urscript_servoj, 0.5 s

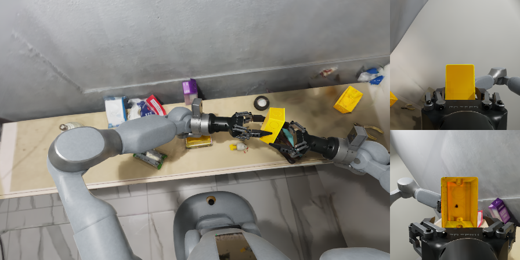R joints -67 -11 -6 116 104 12 -52, 366 -183 252, 40 92 -4, 77 -36 -53, 101. L joints 155 66 -78 -86 -132 -21 65, 381 -177 273, -23 -94 24, -78 33 53, 63. Camera 228 54 906, 26 0 -97, -12 -99 -3
servoj([-1.1736, -0.1898, -0.1042, 2.0235, 1.8218, 0.2144, -0.9087]) # right
rq_move(2) # right
servoj([2.7032, 1.1580, -1.3538, -1.5047, -2.2958, -0.3632, 1.1397]) # left
rq_move(97) # left

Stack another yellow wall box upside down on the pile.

servoj([-1.1694, -0.2587, -0.1612, 1.9946, 1.8623, 0.2620, -1.0024]) # right
rq_move(0) # right
servoj([2.7020, 1.1450, -1.3497, -1.5027, -2.2927, -0.3601, 1.1513]) # left
rq_move(199) # left
